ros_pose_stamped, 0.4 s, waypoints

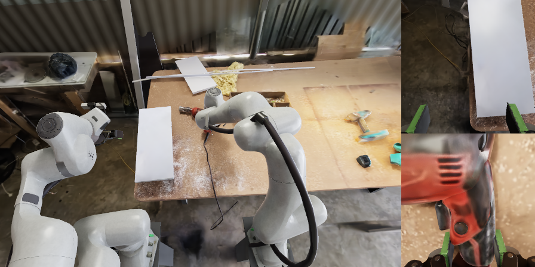R 615 -76 31, 8 6 -99, -27 -96 -8, 49. L 350 362 387, 47 -1 -88, -1 -100 0, 88. Camera -133 -13 1112, 55 -1 -84, -5 -100 -3
right_pose: {position: {x: 0.6153, y: -0.0762, z: 0.0309}, orientation: {x: -0.989, y: 0.137, z: -0.038, w: 0.033}}
right_gripper: {position: 0.0494}
left_pose: {position: {x: 0.3499, y: 0.3616, z: 0.3872}, orientation: {x: 0.970, y: -0.003, z: 0.241, w: 0.002}}
left_gripper: {position: 0.0876}

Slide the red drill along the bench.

right_pose: {position: {x: 0.6661, y: -0.0705, z: 0.0228}, orientation: {x: -0.989, y: 0.134, z: -0.052, w: 0.044}}
right_gripper: {position: 0.0086}
